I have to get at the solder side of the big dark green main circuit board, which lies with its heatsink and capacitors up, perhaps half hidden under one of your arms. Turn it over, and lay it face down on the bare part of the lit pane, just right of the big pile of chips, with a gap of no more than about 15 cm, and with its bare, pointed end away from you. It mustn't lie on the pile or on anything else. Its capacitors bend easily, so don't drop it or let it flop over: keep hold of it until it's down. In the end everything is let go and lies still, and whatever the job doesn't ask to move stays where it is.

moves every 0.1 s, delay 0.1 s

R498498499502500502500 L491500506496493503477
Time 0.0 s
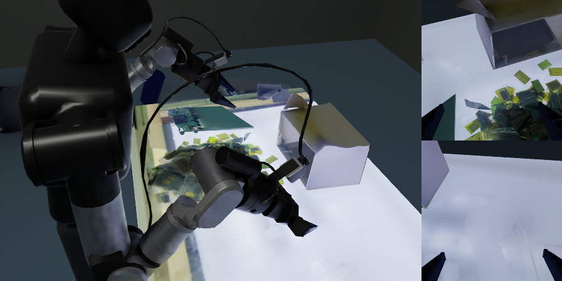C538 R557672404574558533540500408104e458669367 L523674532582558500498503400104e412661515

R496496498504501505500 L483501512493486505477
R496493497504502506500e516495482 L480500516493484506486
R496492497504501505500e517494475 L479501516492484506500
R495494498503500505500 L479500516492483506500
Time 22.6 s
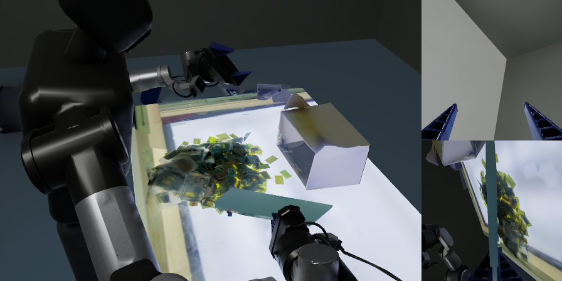C538 R539681405497547588484587453007e483636326 L522614482545456423561579490075e423653527

R498528500487494494494 L501503500
R499519500491496497494e505502506 L501503499
R500515500496498499494e502507506 L500502499
R501512502 L500502499
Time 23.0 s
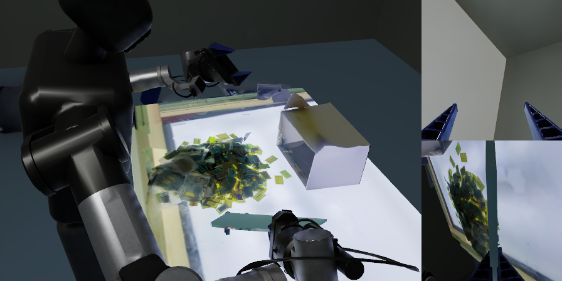C538 R538690405494559581492580441007e485635327 L522614482545456423561579490075e423653527

R501513500 L500502499
R500509500 L501503499
R501508500 L501503499
R501509500 L501503500
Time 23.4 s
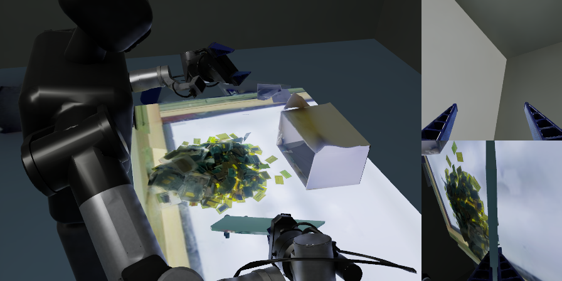C538 R538693405494559581492580441007e486637329 L522614482545456423561579490075e423653527

R500509500 L501503500
R501507500 L501503499
R501507500 L500502499
R501507501 L500502499
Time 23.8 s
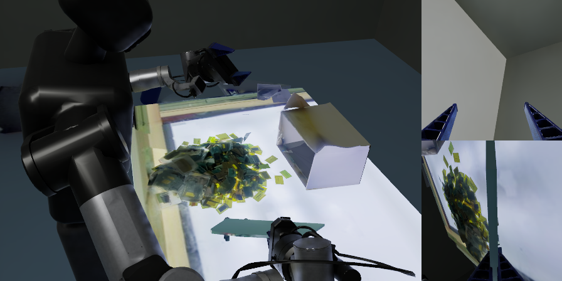C538 R538696405494559581492580441007e486638330 L522614482545456423561579490075e423653527

R501507500 L500502499
R501505500 L501502499
R501503500 L501503499
L500502500
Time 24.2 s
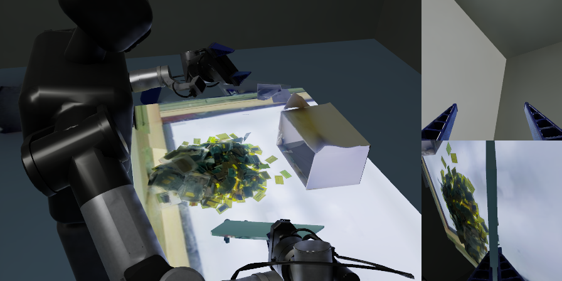C538 R538697405494559581492580441007e486639330 L522614482545456423561579491075e423653527

hold
hold
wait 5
R500503499500500500508
R499505497
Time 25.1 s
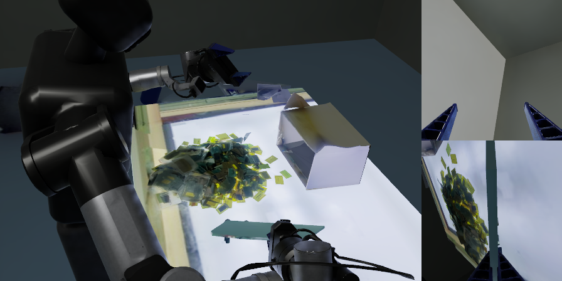C538 R538698405495559581492580441007e486639331 L522615482546456422560579491075e423653527

R499512491
R498518487500499500500
R498524484500499500500
R498526483499499500508
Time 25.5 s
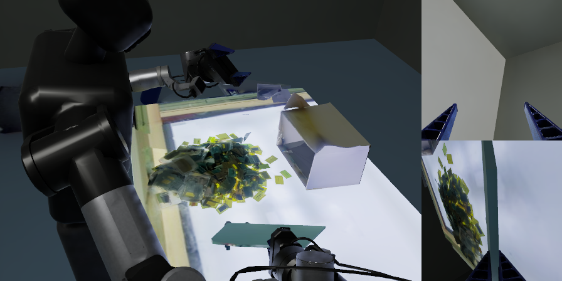C538 R538703401494557582494581442010e486641333 L522615482546456422560579491075e423653527

R497527484499499500500
R497525487499499500508
R497520490
R497517493498499501508
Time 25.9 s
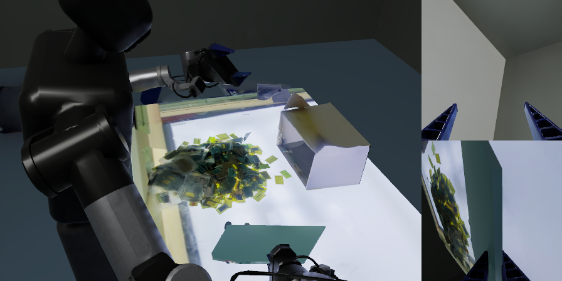C538 R538711397494557582496582442015e488643336 L522615482546456422560579491075e423653527

R497515494
R497513495499500500508
R497511495
R498509496
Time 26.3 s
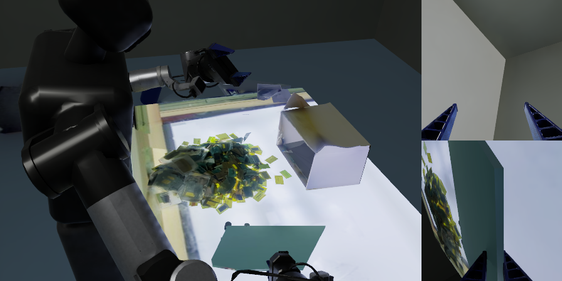C538 R538716396494558581497581442018e489644338 L522615482546456422560579491075e423653527

R498507496
R498507497499499500508
R498508496
R498508497
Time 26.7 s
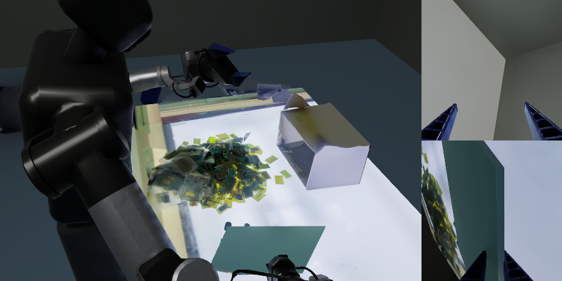C538 R538718395494558581498581442019e490644340 L522615482546456422560579491075e423653527

R498506497
R498504498
R498503498
R498502498
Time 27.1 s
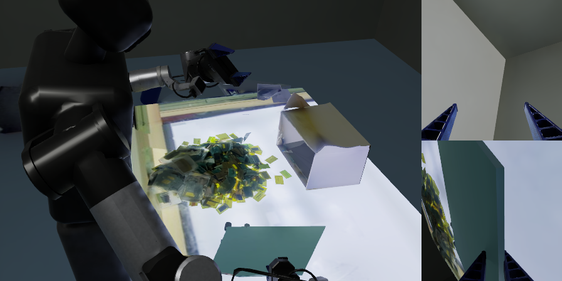C538 R538719395494558581498581442019e491644341 L522615482546456422560579491075e423653527

R498502498
R498502498
R498502498
R498502498
R498502498
R498502499
R498501499
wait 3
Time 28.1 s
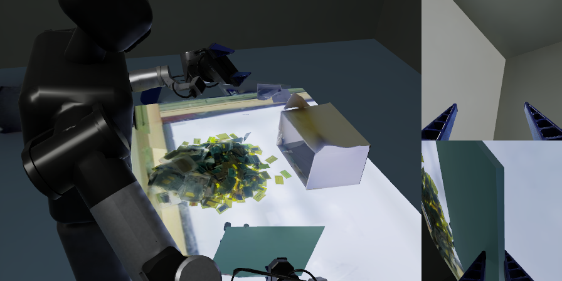C538 R538719395493558581497581441020e490644341 L522615482546456422560579491075e423653527

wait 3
R500498500500500500514
R501496500500500500511
R502495495500500500506
R502496489
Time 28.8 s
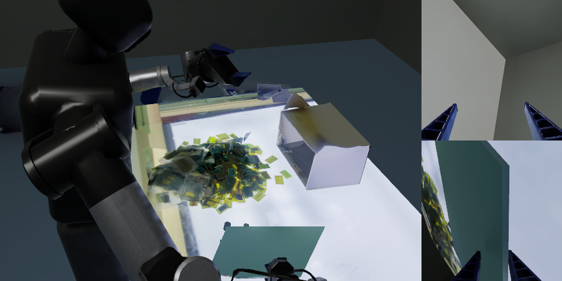C538 R537719394493559580497580441030e490644340 L522615482546456422560579491075e423653527

R502492483
R503488481
R504479480
R503472481
